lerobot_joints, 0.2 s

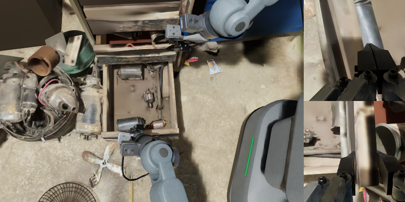R joints -106 -38 54 125 124 -22 40, 468 -269 426, 51 -7 -86, 32 -91 26, 25. L joints 15 -51 45 -98 -123 9 -52, 520 40 252, 44 -29 -85, 15 -91 39, 1. Camera 393 156 1187, 9 -26 -96, -96 -30 -1
{"right_j1.pos": -105.8, "right_j2.pos": -37.9, "right_j3.pos": 53.8, "right_j4.pos": 125.4, "right_j5.pos": 124.2, "right_j6.pos": -22.5, "right_j7.pos": 40.1, "right_grip.pos": 25, "left_j1.pos": 14.6, "left_j2.pos": -50.8, "left_j3.pos": 45.3, "left_j4.pos": -98.2, "left_j5.pos": -122.8, "left_j6.pos": 9.4, "left_j7.pos": -52.4, "left_grip.pos": 1}

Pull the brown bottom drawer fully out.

{"right_j1.pos": -105.9, "right_j2.pos": -37.9, "right_j3.pos": 53.8, "right_j4.pos": 125.6, "right_j5.pos": 124.3, "right_j6.pos": -22.4, "right_j7.pos": 40.0, "right_grip.pos": 19, "left_j1.pos": 15.3, "left_j2.pos": -50.8, "left_j3.pos": 44.7, "left_j4.pos": -98.0, "left_j5.pos": -122.6, "left_j6.pos": 9.7, "left_j7.pos": -53.0, "left_grip.pos": 2}
